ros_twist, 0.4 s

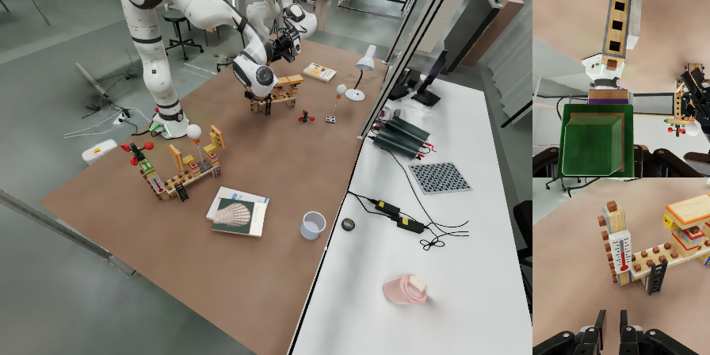R 390 -278 201, -39 58 -72, 86 51 -5, 19. L 324 -112 326, -47 -79 -39, 87 -48 -9, 32. Camera 865 -1173 860, -23 55 -80, 89 46 6

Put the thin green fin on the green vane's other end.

right_twist: {linear: {x: -0.001, y: -0.003, z: -0.002}, angular: {x: 0.00, y: 0.00, z: 0.00}}
right_gripper: {position: 0.018}
left_twist: {linear: {x: -0.082, y: -0.054, z: -0.065}, angular: {x: -0.15, y: -0.04, z: -0.28}}
left_gripper: {position: 0.000}
